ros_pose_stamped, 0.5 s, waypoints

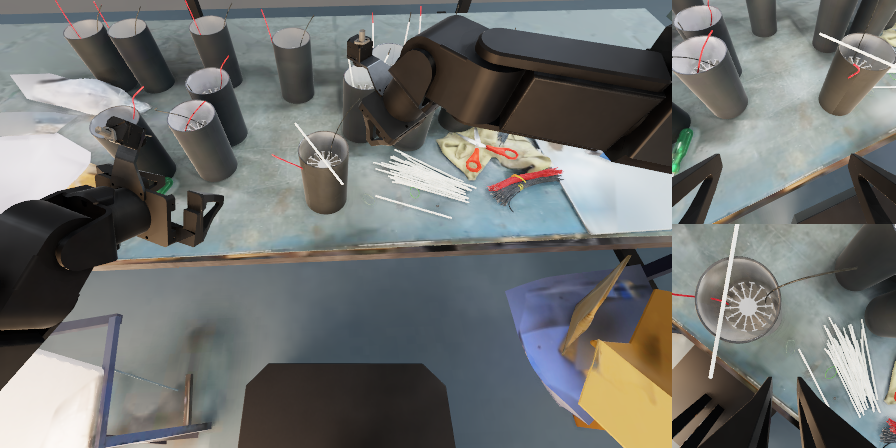R 575 -39 204, 28 26 -92, 68 -74 0, 19. L 471 242 196, 75 -29 -60, -35 -94 1, 99. Base. Camera 217 24 547, 50 1 -87, 0 -100 -1
right_pose: {position: {x: 0.5754, y: -0.0386, z: 0.2037}, orientation: {x: -0.914, y: -0.356, z: -0.182, w: 0.071}}
right_gripper: {position: 0.0189}
left_pose: {position: {x: 0.4713, y: 0.2415, z: 0.1964}, orientation: {x: 0.880, y: -0.159, z: 0.439, w: 0.084}}
left_gripper: {position: 0.0993}
base: {forward: 0.0000, left: 0.0000, turn_left: 0.000}

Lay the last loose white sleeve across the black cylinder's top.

right_pose: {position: {x: 0.5674, y: -0.1343, z: 0.1682}, orientation: {x: -0.851, y: -0.481, z: -0.183, w: 0.101}}
right_gripper: {position: 0.0200}
left_gripper: {position: 0.0997}
